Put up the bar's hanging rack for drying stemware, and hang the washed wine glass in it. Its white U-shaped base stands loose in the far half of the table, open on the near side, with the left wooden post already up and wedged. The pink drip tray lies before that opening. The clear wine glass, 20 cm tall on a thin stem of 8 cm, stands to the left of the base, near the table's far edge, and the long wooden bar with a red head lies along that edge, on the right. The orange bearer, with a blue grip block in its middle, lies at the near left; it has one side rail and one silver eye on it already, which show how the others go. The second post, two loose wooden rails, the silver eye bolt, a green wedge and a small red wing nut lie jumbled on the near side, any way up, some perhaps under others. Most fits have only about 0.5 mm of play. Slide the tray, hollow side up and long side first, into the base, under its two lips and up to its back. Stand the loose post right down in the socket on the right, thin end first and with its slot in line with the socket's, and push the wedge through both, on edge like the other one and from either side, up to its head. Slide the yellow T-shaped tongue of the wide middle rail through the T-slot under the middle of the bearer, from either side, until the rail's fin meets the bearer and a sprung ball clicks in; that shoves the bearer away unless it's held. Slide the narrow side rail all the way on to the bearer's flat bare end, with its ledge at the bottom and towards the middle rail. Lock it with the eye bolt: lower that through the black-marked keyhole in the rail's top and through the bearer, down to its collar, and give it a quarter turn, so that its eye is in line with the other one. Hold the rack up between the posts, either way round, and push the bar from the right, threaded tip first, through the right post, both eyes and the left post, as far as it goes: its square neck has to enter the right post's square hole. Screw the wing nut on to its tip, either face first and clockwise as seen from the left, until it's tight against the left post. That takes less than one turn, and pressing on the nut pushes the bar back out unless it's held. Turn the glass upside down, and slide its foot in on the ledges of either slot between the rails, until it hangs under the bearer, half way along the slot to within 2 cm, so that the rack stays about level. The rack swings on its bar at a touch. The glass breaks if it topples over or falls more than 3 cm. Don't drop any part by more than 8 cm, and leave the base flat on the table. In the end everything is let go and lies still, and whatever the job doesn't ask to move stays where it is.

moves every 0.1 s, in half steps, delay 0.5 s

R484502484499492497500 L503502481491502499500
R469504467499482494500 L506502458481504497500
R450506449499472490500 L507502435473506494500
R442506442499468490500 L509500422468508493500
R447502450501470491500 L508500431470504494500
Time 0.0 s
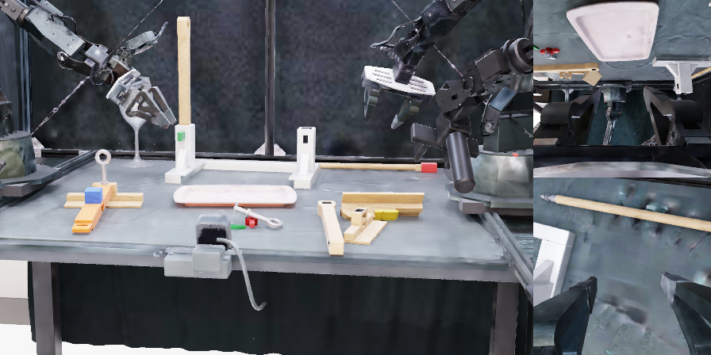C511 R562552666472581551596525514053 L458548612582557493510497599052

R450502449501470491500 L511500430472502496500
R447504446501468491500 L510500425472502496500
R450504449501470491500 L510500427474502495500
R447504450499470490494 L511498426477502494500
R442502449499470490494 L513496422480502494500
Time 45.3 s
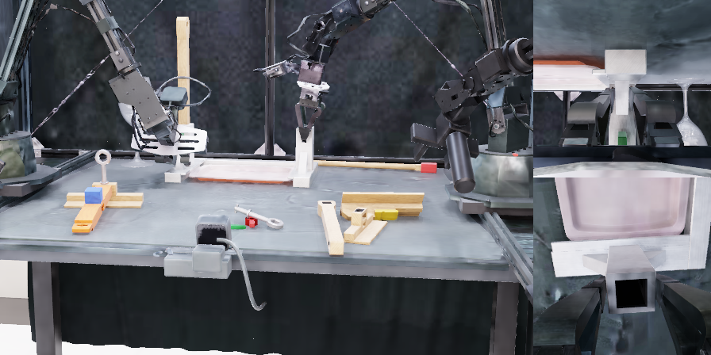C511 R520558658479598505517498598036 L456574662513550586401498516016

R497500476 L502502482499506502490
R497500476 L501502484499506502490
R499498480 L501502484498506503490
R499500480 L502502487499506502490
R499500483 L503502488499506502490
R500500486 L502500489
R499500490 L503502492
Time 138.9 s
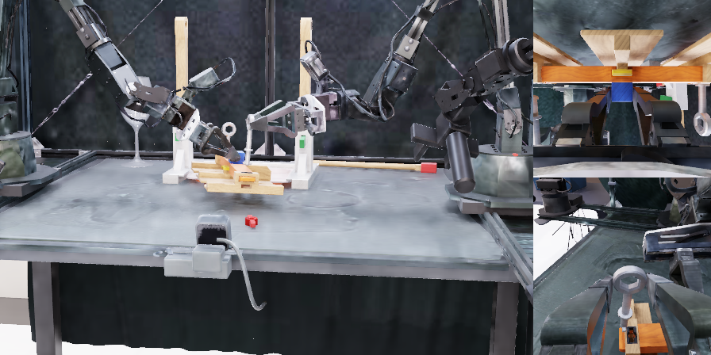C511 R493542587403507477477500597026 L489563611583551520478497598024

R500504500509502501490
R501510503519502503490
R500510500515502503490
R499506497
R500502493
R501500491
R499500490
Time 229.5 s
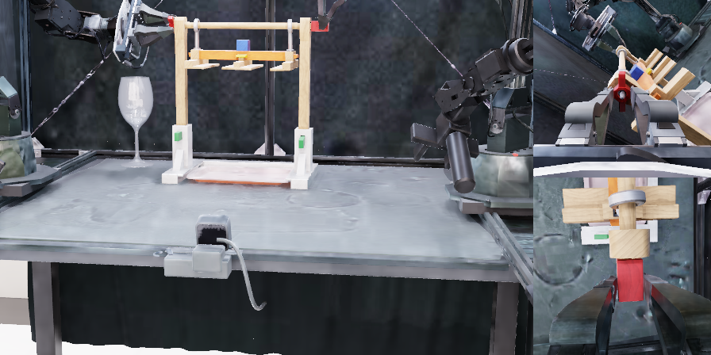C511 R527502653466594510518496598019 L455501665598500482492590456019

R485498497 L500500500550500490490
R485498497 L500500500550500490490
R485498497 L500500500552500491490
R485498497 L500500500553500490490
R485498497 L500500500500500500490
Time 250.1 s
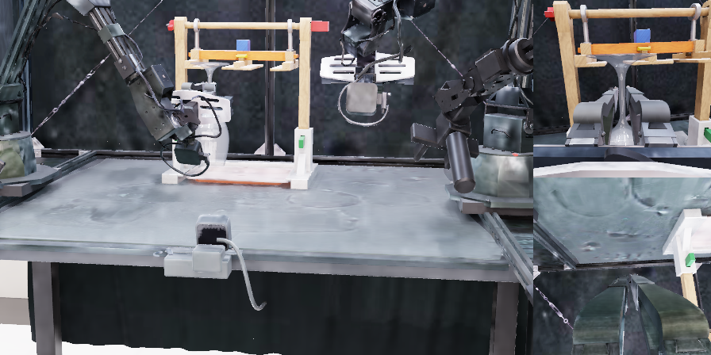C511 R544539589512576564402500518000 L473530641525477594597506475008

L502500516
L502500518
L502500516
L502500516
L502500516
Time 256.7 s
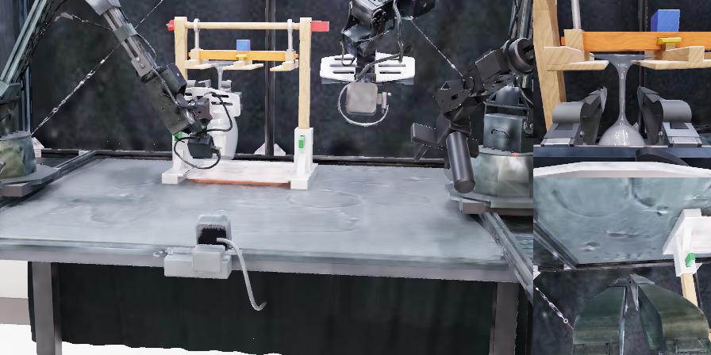C511 R544539589512576564402500518000 L476530661524477594597503476037

L494500462
L495500468502500501506
L496500471502500501506
L495500468
L498498470
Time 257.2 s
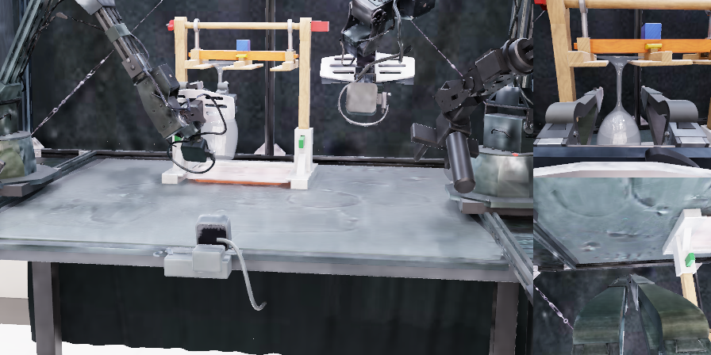C511 R544539589512576564402500518000 L474530647524477594597503476046

L498498474
L497500476
L497500476
L497500476
L501500481
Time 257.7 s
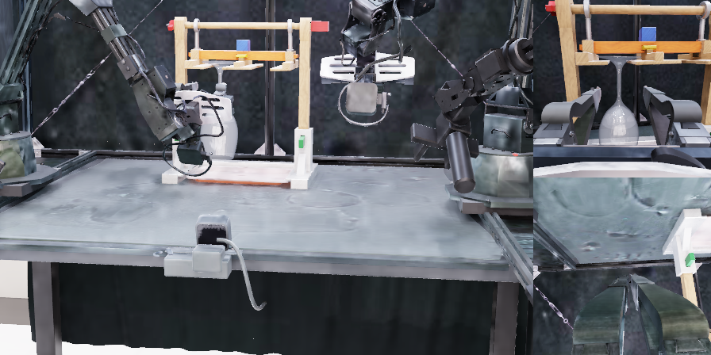C511 R544539589512576564402500518000 L473530642524477594597503476051

L501500488
L500500493
L500498493
L500498493
L500498493
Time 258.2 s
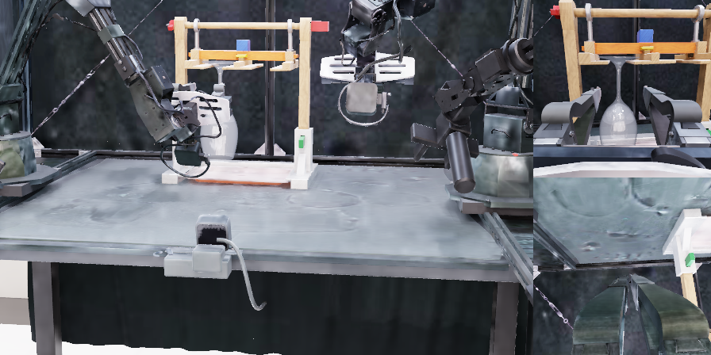C511 R544539589512576564402500518000 L472530639524477594597503476051

L499498494
hold
hold
hold
hold
R500502500500500500540
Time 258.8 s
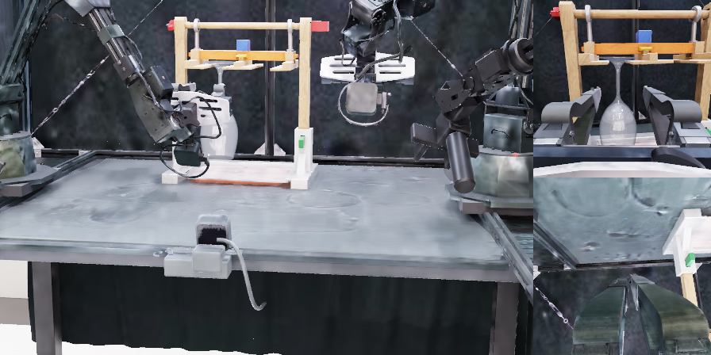C511 R544539589512576564402500518000 L472530638524477594597504476051

R500500500500500500540
R500500500500500500540
R500500500500500500523
R500500500500500500510
hold
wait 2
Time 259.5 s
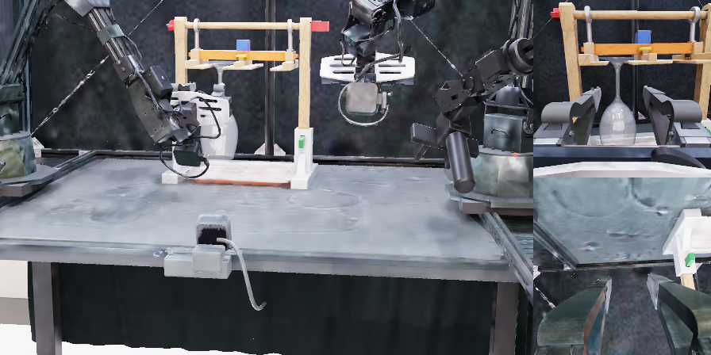C511 R544539589512576564402500518042 L472530638524477594597504476051

hold
hold
hold
hold
hold
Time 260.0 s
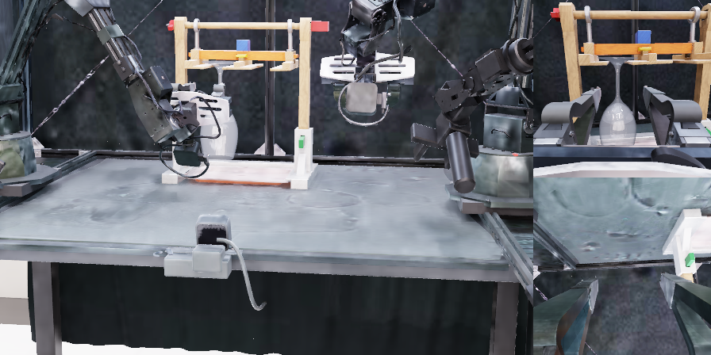C511 R544539589512576564402500518052 L472530638524477594597504476051

hold
hold
hold
hold
hold
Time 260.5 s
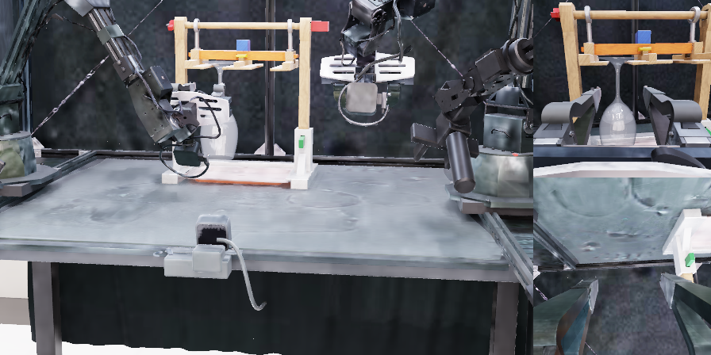C511 R544539589512576564402500518052 L472530638524477594597504476051

hold
hold
hold
hold
hold
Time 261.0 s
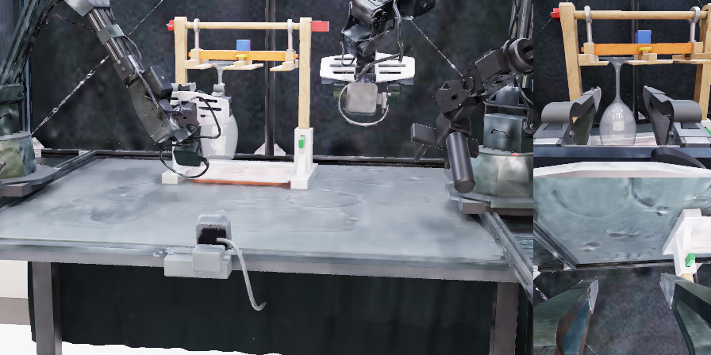C511 R544539589512576564402500518052 L472530638524477594597504476051

done
